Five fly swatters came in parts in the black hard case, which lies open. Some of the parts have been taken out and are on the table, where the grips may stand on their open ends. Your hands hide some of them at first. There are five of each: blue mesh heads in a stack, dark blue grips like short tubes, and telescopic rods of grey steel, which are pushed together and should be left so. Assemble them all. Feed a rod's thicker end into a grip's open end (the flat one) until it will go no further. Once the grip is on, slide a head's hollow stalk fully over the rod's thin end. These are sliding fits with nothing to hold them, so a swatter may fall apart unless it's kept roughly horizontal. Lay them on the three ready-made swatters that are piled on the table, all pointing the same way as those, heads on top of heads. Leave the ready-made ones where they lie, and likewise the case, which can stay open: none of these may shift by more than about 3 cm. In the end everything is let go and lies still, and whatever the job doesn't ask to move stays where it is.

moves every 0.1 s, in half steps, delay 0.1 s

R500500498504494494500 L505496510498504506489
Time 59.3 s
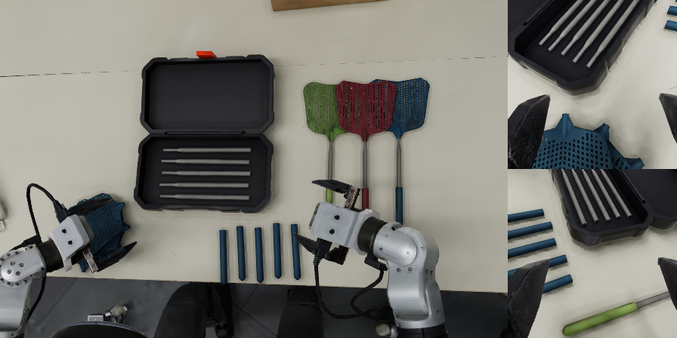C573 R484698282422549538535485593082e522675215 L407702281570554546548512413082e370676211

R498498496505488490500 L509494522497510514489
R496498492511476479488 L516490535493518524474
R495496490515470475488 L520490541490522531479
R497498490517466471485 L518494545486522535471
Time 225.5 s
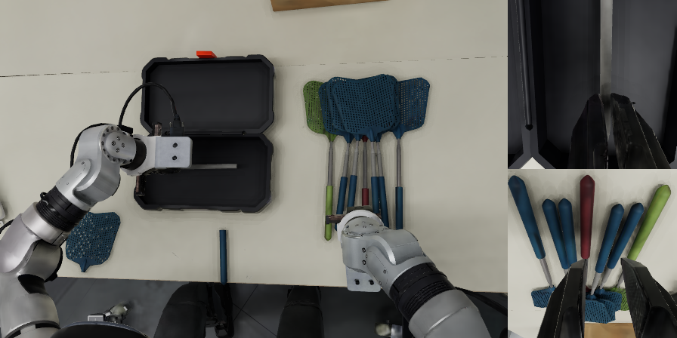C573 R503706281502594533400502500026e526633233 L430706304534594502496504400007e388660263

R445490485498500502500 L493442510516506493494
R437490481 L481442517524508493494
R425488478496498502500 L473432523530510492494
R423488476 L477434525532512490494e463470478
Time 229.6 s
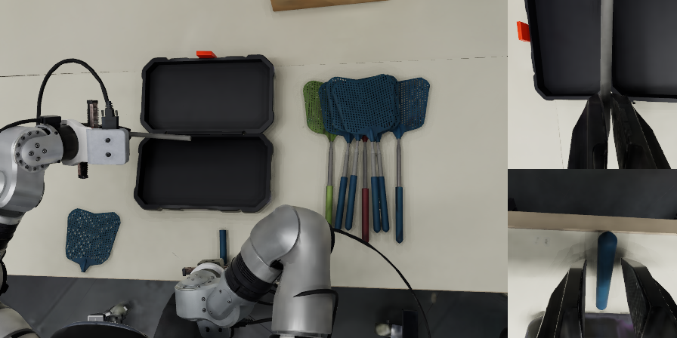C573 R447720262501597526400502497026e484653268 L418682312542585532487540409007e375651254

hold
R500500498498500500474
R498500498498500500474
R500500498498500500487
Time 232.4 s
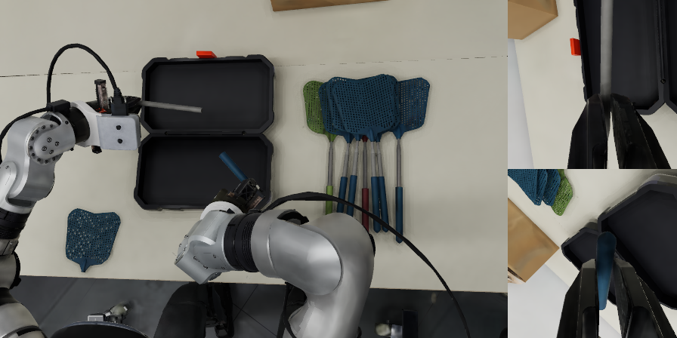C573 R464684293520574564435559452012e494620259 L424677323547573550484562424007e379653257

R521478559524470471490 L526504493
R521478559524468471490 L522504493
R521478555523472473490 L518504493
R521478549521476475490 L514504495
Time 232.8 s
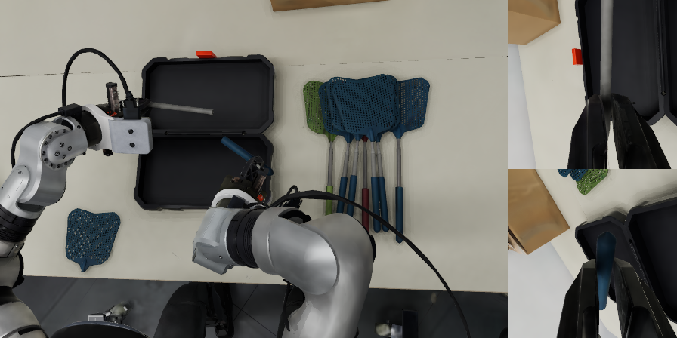C573 R467682301517563576456574449012e494620259 L428677322547572551485563424007e379653258

R518480541517480479490 L510502497
R516482535515484483490 L510502497
R514484531513488487490 L508502498
R511486527511490489490 L508502498
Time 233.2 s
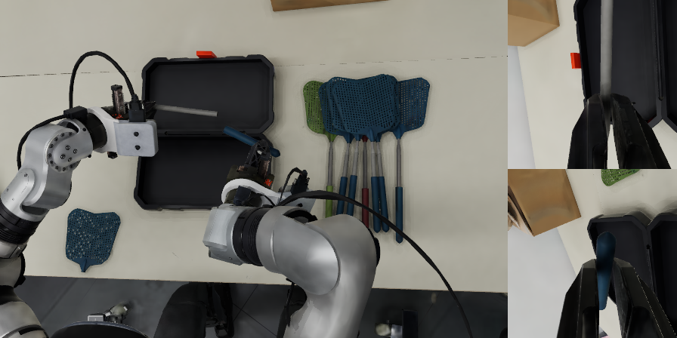C573 R469680306513555583471582450012e495620259 L430678321547572551485563424007e380653258

R509488520508494492490 L506502500
R507492514506498496490 L508502498
R507492510 L510502495
R505492510 L512502493
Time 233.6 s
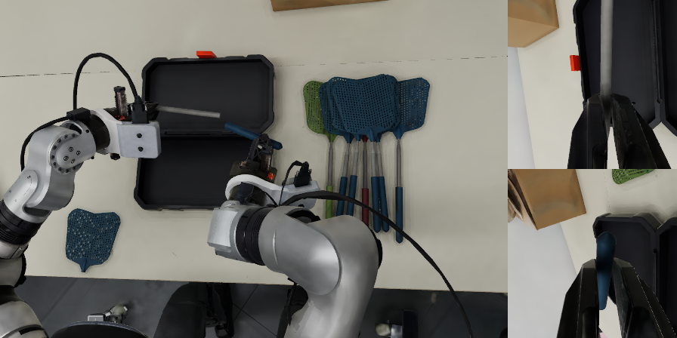C573 R469680308512552585477584451012e495620259 L431678320547572551485563424007e380654258

R506492508 L512502495
R504492508 L508502498
R504492508 L504502500
R502494506
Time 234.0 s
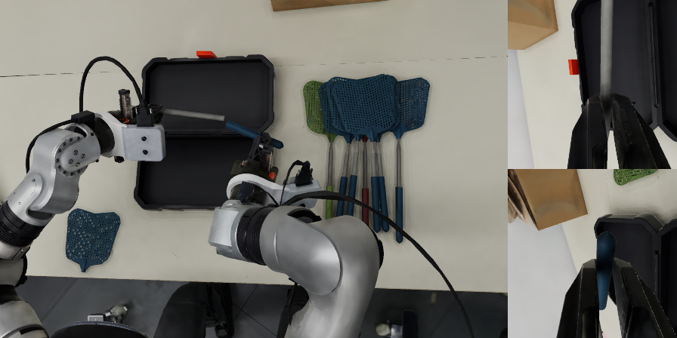C573 R470679308512552585477585452012e495620259 L432678319547572551485563424007e380654259

R500496504
hold
hold
hold
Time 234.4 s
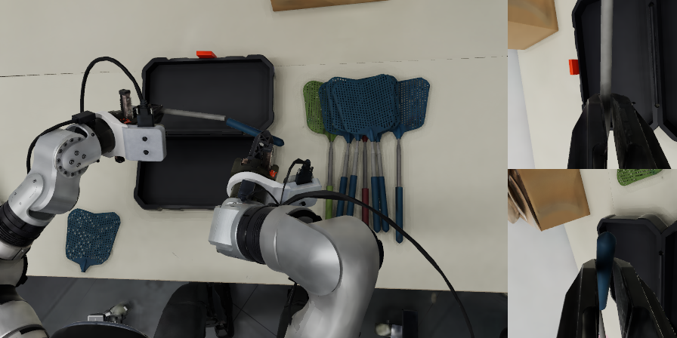C573 R470679309513551585477585453012e495620259 L432678320546572551485563424007e380654259

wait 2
L502502498
L502504498
L502504496
L502504496
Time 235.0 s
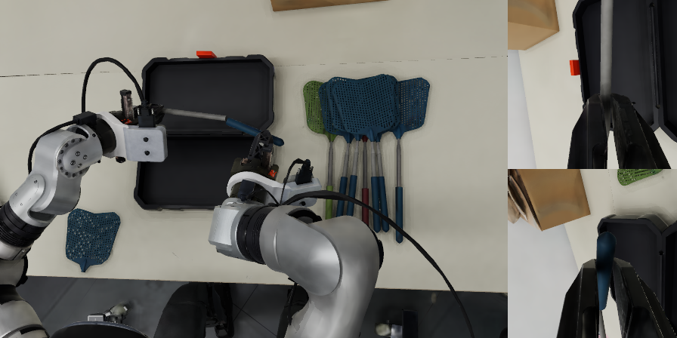C573 R470679309513551585477585453012e495620259 L433678319546572552484564425007e380654259

L500506496
L498506498
L498506498
L498506498
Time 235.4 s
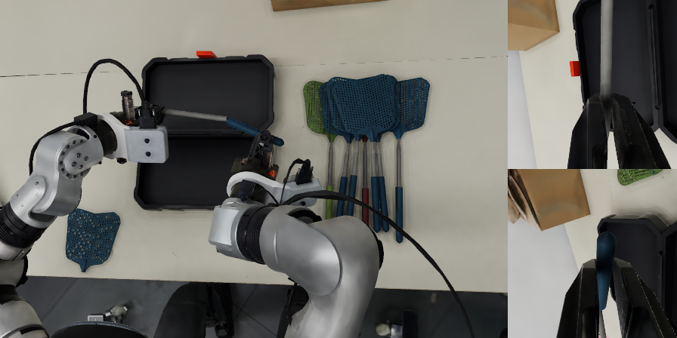C573 R470679309513551585477585453012e495620259 L433678319547572552484564425007e380654259

L498506498
L498504500
hold
hold
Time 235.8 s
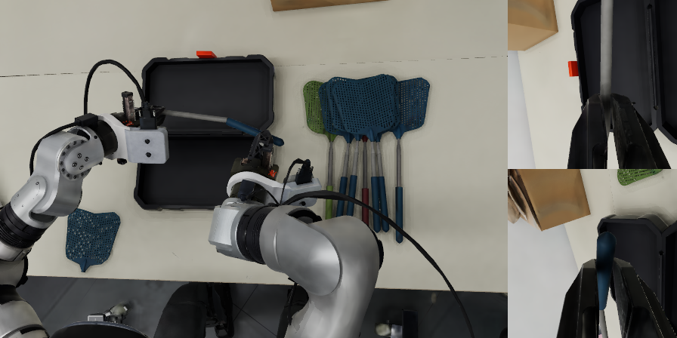C573 R470679309513551585477585453012e495620259 L433679319546572551484564425007e380654259

hold
L500502500
L502502498
L504502498
L506500496
L506500496
L506500494
L506500494
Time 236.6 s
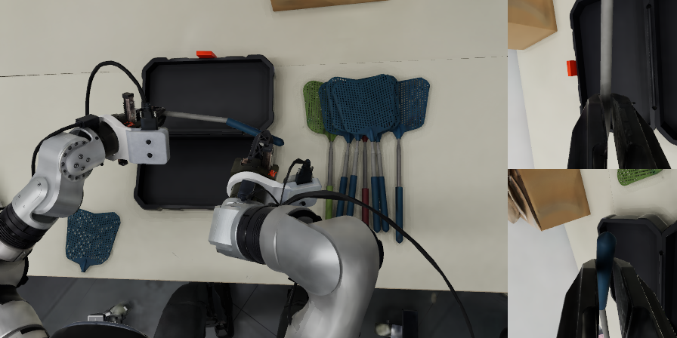C573 R470679309513551585477585453012e495620259 L433679319546572552485564424007e380654259

L506500494
L506500494
L506500496
L508500500498508500493
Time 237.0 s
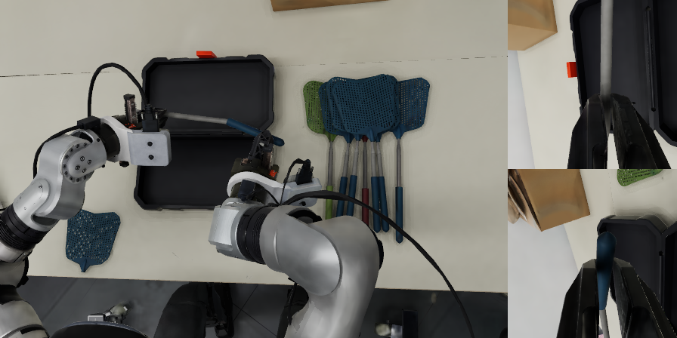C573 R470679309513551585477585453012e495620259 L434679318546572552485564425007e380654259

L510500503498514500493
L513500509498520500493
L515500511500522498493
L515500511500524498493
